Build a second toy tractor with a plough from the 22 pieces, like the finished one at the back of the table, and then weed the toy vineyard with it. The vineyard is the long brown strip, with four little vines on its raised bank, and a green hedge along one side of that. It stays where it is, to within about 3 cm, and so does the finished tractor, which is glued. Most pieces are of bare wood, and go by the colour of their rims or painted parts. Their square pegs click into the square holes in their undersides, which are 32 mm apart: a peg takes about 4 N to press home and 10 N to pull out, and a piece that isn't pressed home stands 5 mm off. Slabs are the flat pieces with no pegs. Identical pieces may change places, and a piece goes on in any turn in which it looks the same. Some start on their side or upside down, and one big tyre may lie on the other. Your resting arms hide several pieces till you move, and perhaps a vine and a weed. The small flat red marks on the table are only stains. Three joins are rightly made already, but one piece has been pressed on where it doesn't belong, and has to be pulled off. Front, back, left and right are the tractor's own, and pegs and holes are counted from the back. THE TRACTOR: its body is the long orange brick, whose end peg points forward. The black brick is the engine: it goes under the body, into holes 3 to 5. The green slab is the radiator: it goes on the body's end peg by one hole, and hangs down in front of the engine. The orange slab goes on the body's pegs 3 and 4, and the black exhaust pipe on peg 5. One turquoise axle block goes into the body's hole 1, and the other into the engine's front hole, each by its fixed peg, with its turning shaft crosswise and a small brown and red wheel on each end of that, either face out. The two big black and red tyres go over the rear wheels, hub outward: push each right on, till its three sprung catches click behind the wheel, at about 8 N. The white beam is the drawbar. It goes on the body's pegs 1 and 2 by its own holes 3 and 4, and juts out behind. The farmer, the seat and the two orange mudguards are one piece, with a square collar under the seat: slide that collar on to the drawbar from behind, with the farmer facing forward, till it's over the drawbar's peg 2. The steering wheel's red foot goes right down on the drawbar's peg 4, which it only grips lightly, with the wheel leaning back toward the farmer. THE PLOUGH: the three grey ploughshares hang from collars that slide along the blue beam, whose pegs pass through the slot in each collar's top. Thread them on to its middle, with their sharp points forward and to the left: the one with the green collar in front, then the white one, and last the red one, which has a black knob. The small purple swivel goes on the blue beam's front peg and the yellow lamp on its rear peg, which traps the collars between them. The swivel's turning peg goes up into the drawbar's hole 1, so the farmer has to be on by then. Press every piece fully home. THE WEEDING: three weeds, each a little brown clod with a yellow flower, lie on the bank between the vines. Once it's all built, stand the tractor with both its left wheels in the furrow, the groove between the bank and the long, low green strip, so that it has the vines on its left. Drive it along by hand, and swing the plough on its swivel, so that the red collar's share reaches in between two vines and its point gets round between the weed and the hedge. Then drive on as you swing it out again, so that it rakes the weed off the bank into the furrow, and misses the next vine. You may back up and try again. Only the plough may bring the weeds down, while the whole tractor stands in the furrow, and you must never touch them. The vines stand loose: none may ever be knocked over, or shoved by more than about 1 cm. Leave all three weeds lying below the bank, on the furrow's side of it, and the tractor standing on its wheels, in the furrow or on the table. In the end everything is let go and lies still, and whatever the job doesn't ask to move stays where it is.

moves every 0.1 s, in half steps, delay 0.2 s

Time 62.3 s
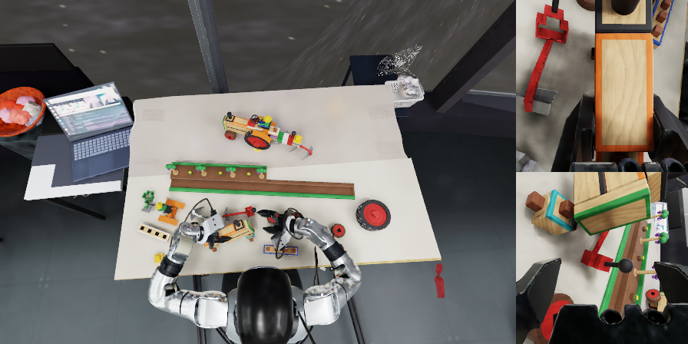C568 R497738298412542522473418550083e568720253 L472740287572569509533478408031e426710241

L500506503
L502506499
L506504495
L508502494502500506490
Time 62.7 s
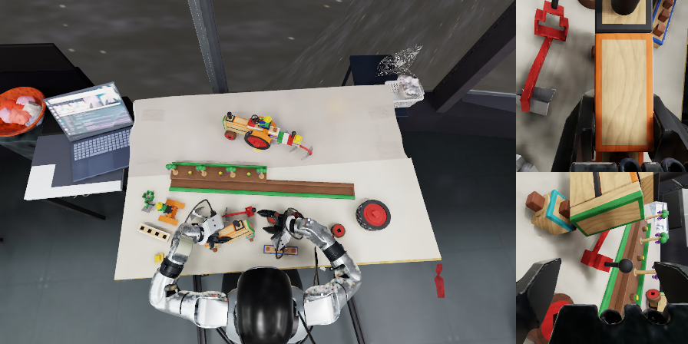C568 R497738298412542522473418550083e568720253 L472741287573568510533478408031e426711240

L509498491503500510490
L510496490507500520490
L512494489509500526490
L513496488508500529490
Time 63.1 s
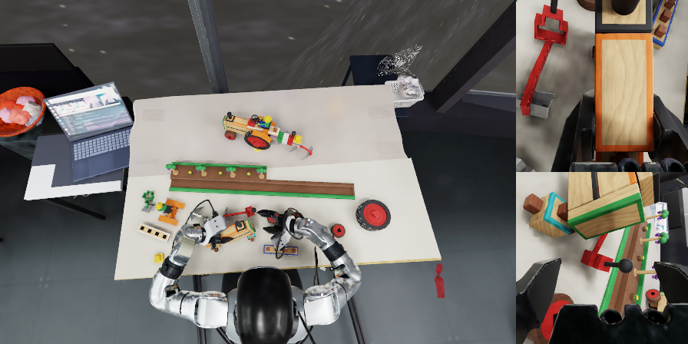C568 R497738298412542522473418550083e568720253 L474741287571570512534482408031e426711241

L513498488507500527490
L509500489506498523490
L506504488504498519490
L506508488502498516490
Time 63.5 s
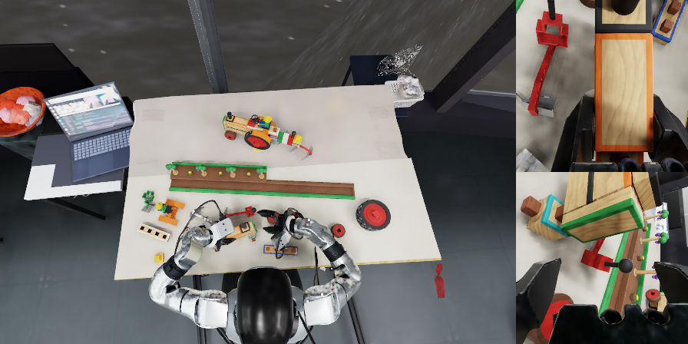C568 R497738298412542522473418550083e568720253 L476739287559579518536494407031e426709245

L505510489498500511490e499490513
L500512490495500506490e498490504
L496512488492500503490
L497512490491498501490
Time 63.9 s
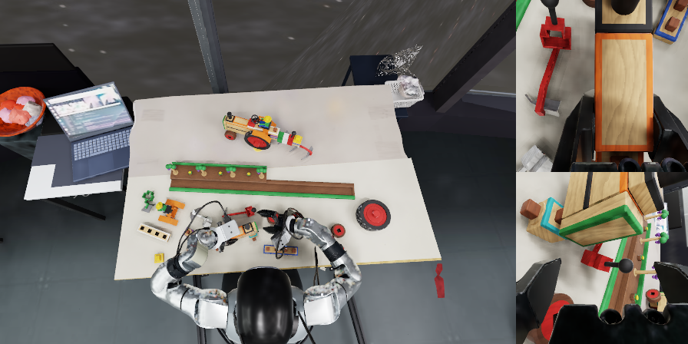C568 R497738298412542522473418550083e568720253 L477738287553582522536502407031e427709248

L497512490491498501490
L496512491491498501490
L496512491492498503490
L497512490494498502490
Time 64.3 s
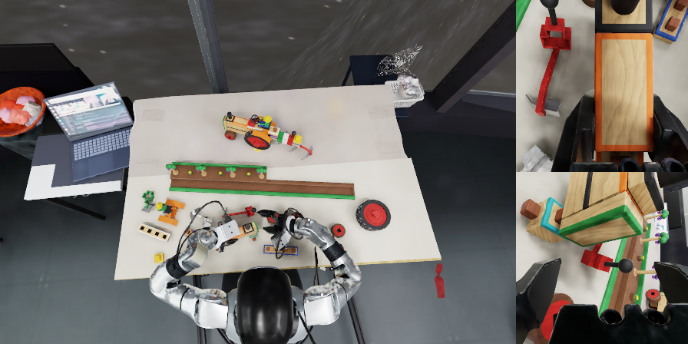C568 R497738298412542522473418550083e568720253 L477738287553582522536502407031e427708248

L497504490494498502490
L497494490494498502490
L497488490492498503490
L498484494
L499490498e493480500
L499500498e490482493
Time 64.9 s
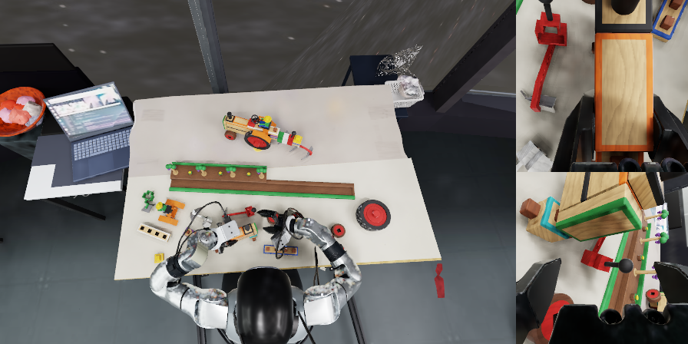C568 R497738298412542522473418550083e568720253 L477737285552583520536499407031e427707249

L502504499
L504506502
L500506503
L498504501
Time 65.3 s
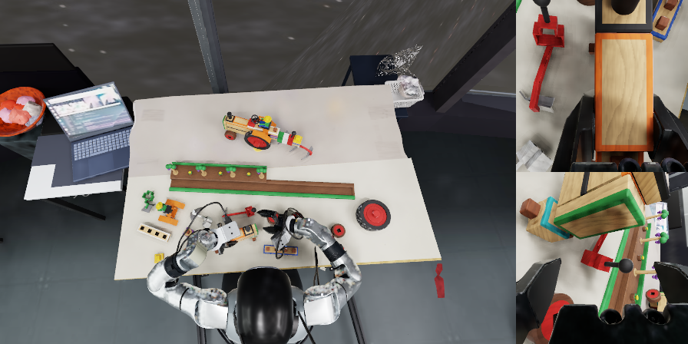C568 R497738298412542522473418550083e568720253 L478736284552583519535499406031e426705249

L497502502
L497502502
L497502502
hold
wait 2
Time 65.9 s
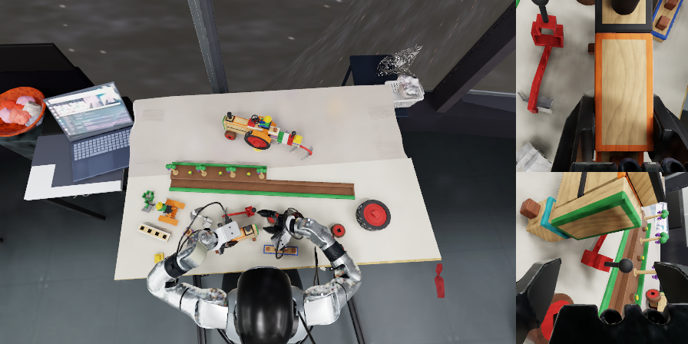C568 R497738298412542522473418550083e568720253 L478737284552583519535499406031e426705249

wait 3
L499502496511502495490
L500502490522502489490
L500498493529502486490
L501494492532504486490
L503492493533504488490
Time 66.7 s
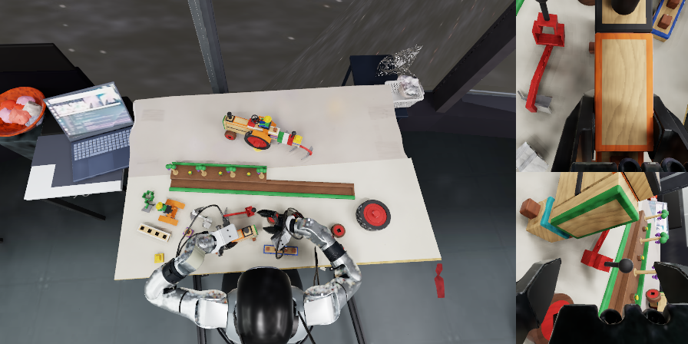C568 R497738298412542522473418550083e568720253 L477739283555580524537503407031e425706242

L504490495536504489490e498494420
L506490501529504492490e498490450
L509488506519506496490
L509492509510504497490
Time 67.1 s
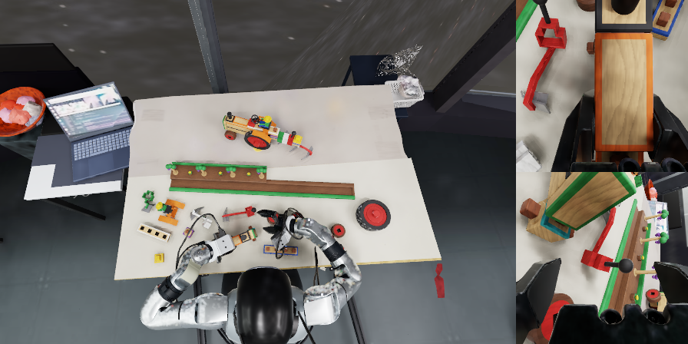C568 R497738298412542522473418550083e568720253 L476740281560572535537514408031e424707228

L504502502
L503502498
L505500496
L505500496
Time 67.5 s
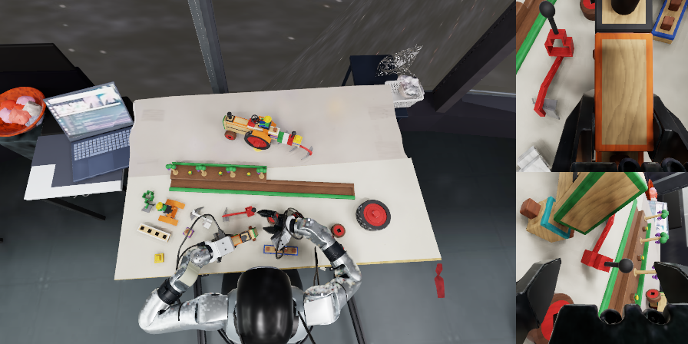C568 R497738298412542522473418550083e568720253 L476739282561569539536520409031e423706226

L505500496
L505500496
L505500496
L503500498
L503500498
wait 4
L502500496
L505500494
L504504495
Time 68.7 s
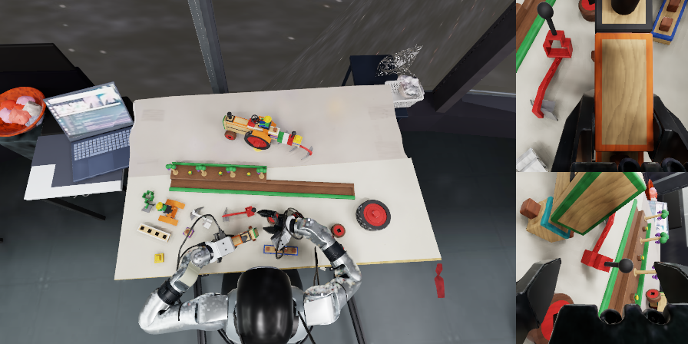C568 R497738298412542522473418550083e568720253 L477739282562568539536520409031e423706226

L500508497
L499510498
L498510501e495488504
L499508506e494486509
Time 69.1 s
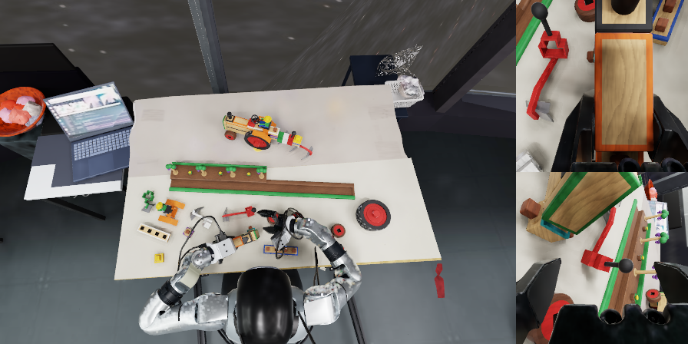C568 R497738298412542522473418550083e568720253 L478740280562568538535519408031e423706226

L500506507
L503500508491500501490
L501498509488498504490
L501498509477498509490
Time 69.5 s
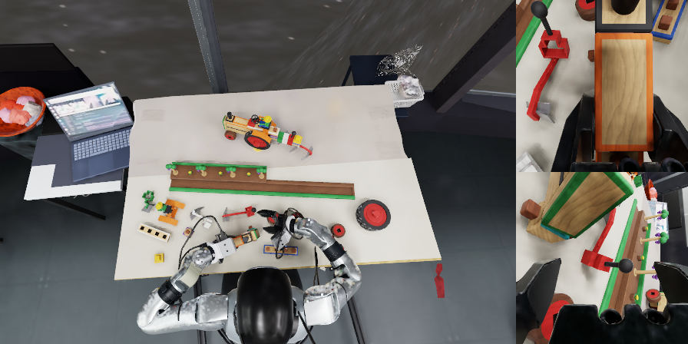C568 R497738298412542522473418550083e568720253 L478741282562568539535520409031e423705228

L502500506469498512490
L501502504466498515490
L497512500463496514490e510482575
L498512497468496511490e510482557
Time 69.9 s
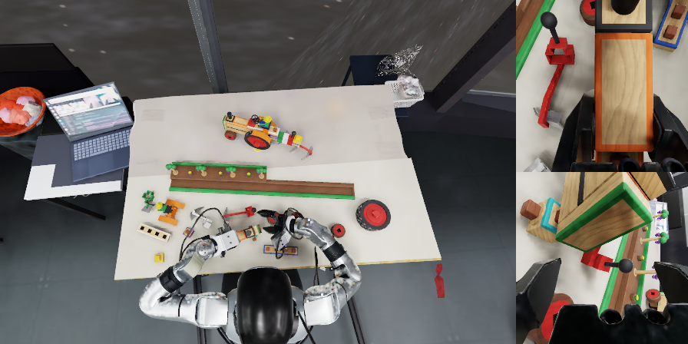C568 R497738298412542522473418550083e568720253 L480738285559574533533515407031e423704238

L495512496474496509490
L496510498479496508490
L494510499485496506490
L492510496489496505490
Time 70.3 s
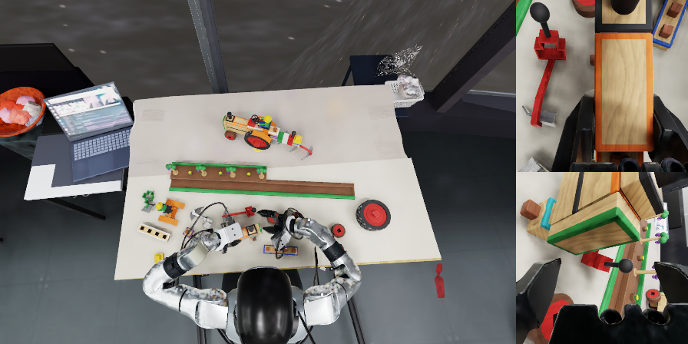C568 R497738298412542522473418550083e568720253 L481738286555581522532504405031e425702248

L489510495491496504490
L489510495491496504490
L489510495492496503490
L489510495494496505490
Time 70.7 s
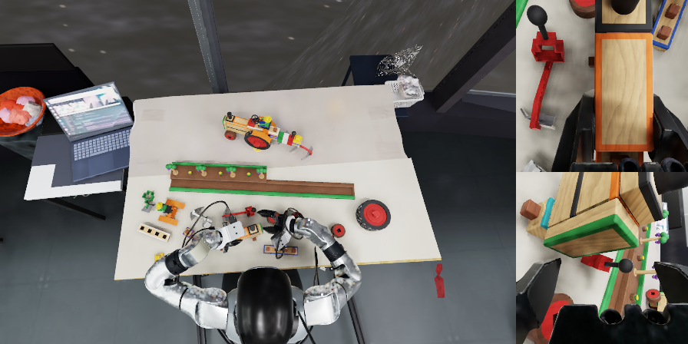C568 R497738298412542522473418550083e568720253 L482738286554582520532502405031e426702251

L489510495494496505490
L489510495494496505490
L489500495492496503490
L490492497492496503490
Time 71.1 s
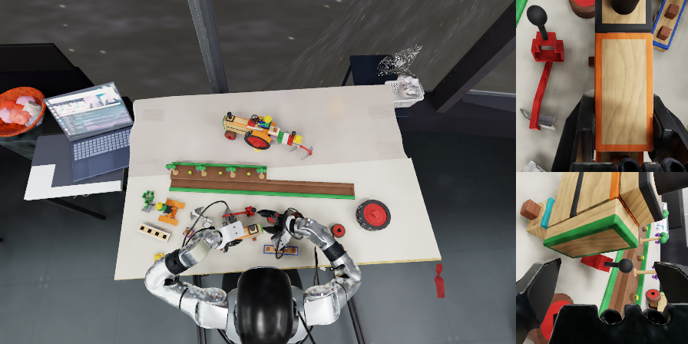C568 R497738298412542522473418550083e568720253 L482738286554582520532502405031e426702251

L490486497494494505490
L493482500497496502490
L495486504e494476502
L496494508e493476497
